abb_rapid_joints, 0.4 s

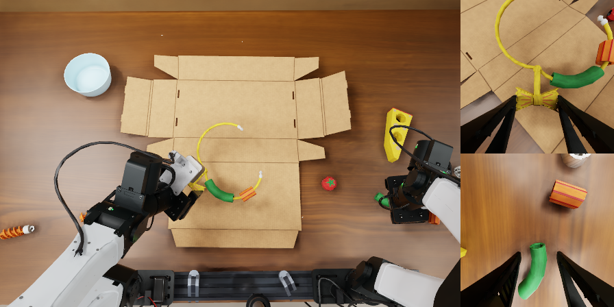R joints -25 84 30 -28 16 63, 180 -382 16, 0 -29 -96, -100 -1 0, 54. L joints -17 63 19 -13 17 20, 219 123 64, 40 -46 -80, -70 -71 6, 61. Camera 65 30 788, 30 0 -95, -1 -100 0
T_ROB_R: MoveAbsJ [-25.4,84.0,30.4,-28.3,15.8,62.6], vmax, fine, tool0;
T_ROB_R: g_MoveTo 54.3;
T_ROB_L: MoveAbsJ [-16.7,63.4,19.4,-12.6,17.3,19.7], vmax, fine, tool0;
T_ROB_L: g_MoveTo 60.8;

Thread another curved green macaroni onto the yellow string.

T_ROB_R: MoveAbsJ [-25.4,83.4,30.8,-29.0,15.8,62.7], vmax, fine, tool0;
T_ROB_R: g_MoveTo 13.8;
T_ROB_L: MoveAbsJ [-14.6,66.9,23.6,-16.0,21.8,27.4], vmax, fine, tool0;
T_ROB_L: g_MoveTo 50.1;
